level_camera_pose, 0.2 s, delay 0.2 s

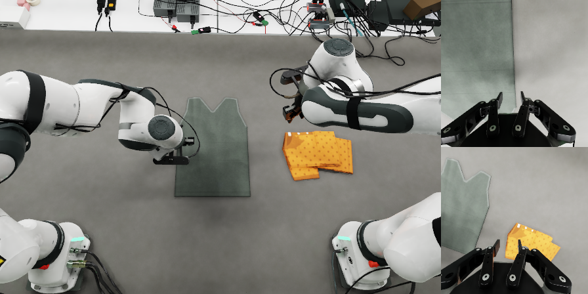R 295 833 467, 0 100 0, 93 0 35, 49. L -142 975 422, -1 96 29, -100 -1 -1, 50. Camera 1023, 3 92 39, 100 -3 0
R574708367500600500593500535049 L465744356499596529400499499050

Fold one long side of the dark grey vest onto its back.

R574709368500600500594500535049 L464744354500596529400500499049
